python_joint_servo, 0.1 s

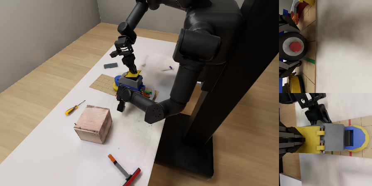R joints -99 -16 125 -87 162 24 -62, 341 -10 221, -37 4 -93, -13 -99 1, 12. L joints -10 22 -32 -83 159 -5 69, 331 44 39, -12 -69 -71, 99 -15 -2, 72. Camera 57 743 851, 21 -65 -73, -95 -31 0
right.servo_j([-1.726, -0.279, 2.189, -1.510, 2.823, 0.421, -1.079])
right.gripper.move(0.012)
left.servo_j([-0.167, 0.391, -0.560, -1.451, 2.771, -0.083, 1.197])
left.gripper.move(0.072)

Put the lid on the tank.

right.servo_j([-1.721, -0.272, 2.185, -1.504, 2.819, 0.421, -1.077])
right.gripper.move(0.000)
left.gripper.move(0.031)
